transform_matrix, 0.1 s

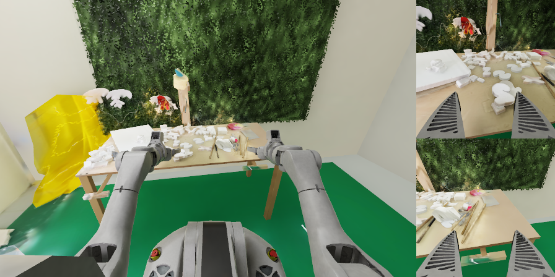R 509 -248 97, 90 -2 -44, -2 -100 1, 118. L 508 239 86, 89 0 -45, 1 -100 1, 118. Base. Camera -248 25 545, 89 0 -46, 0 -100 0
right matrix: 0.436 -0.019 0.900 0.509 0.001 -1.000 -0.021 -0.248 0.900 0.010 -0.435 0.097; gripper: 0.118
left matrix: 0.449 0.007 0.893 0.508 0.011 -1.000 0.002 0.239 0.893 0.009 -0.449 0.086; gripper: 0.118
base: 0.000 0.000 0.000

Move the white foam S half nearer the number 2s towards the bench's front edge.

right matrix: 0.435 -0.019 0.900 0.509 0.001 -1.000 -0.021 -0.248 0.900 0.010 -0.435 0.097
left matrix: 0.449 0.007 0.894 0.508 0.011 -1.000 0.002 0.239 0.894 0.009 -0.449 0.086
base: 0.009 0.004 -0.014
